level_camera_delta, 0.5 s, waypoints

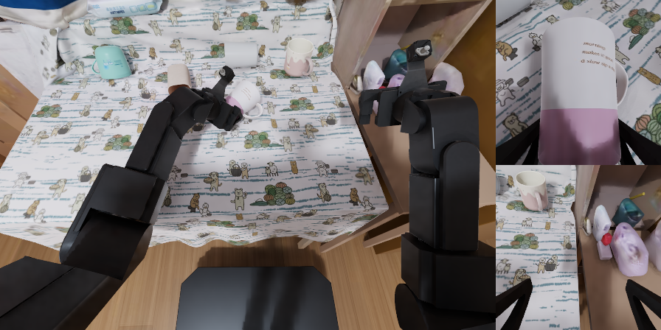R 299 347 362, 10 56 82, 99 -16 0, 99. L -53 475 449, 46 70 55, 75 2 -66, 69. Base. Camera 515, -1 87 49, 100 1 0

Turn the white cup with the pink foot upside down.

R500500500500500500500 L504467503510526527485 B500500500
